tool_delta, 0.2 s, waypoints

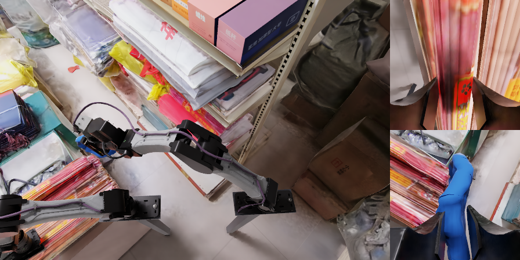R -394 796 369, -84 46 29, 33 0 94, 27. L -658 1056 30, -25 94 -22, -65 0 76, 44. Camera 795, -2 88 47, 100 2 0

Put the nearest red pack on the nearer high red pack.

R500500500500499500473 L527504435501502500456
